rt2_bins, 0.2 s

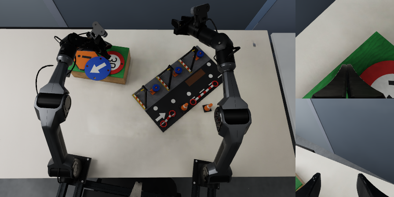R 606 -132 287, 68 62 -38, 55 -78 -29, 47. L 569 182 131, 44 -51 -74, -75 -66 1, 0. Camera 43 -14 970, 30 0 -95, 4 -100 1

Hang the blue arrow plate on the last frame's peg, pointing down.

0 123 147 134 142 131 123 138 128 128 128 128 128 128 255
